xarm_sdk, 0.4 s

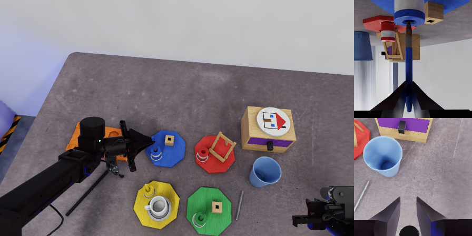R 295 -315 201, 57 7 -82, 14 -99 1, 20. L 441 118 133, 40 -85 -34, 91 42 0, 7. Camera 152 -4 782, 51 7 -86, 12 -99 -1
right.set_servo_cartesian([294.6, -315.0, 201.5, 179.2, -35.0, 8.5])
right.set_gripper_position(189)
left.set_servo_cartesian([440.6, 118.1, 132.9, -179.7, 70.3, 115.2])
left.set_gripper_position(69)

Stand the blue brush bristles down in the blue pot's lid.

right.set_servo_cartesian([294.6, -315.1, 201.4, 179.1, -34.9, 8.6])
right.set_gripper_position(199)
left.set_servo_cartesian([441.4, 118.1, 117.4, -179.4, 70.3, 115.5])
left.set_gripper_position(0)
